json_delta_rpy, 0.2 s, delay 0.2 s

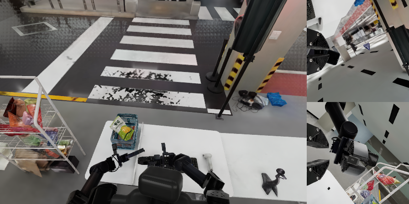R 360 143 213, -10 99 -1, 74 7 -67, 23. L 420 131 260, 41 -90 17, -47 -5 88, 9. Camera -101 31 1332, 69 3 -72, 6 -100 2

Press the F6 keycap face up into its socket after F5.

{"right": {"position": {"x": 6.7, "y": -11.8, "z": 4.9}, "rotation": {"roll": 0.8, "pitch": -7.6, "yaw": -0.1}}, "left": {"position": {"x": -6.1, "y": 12.2, "z": -4.1}, "rotation": {"roll": -0.6, "pitch": 7.5, "yaw": 0.1}, "grip": 0.00}}
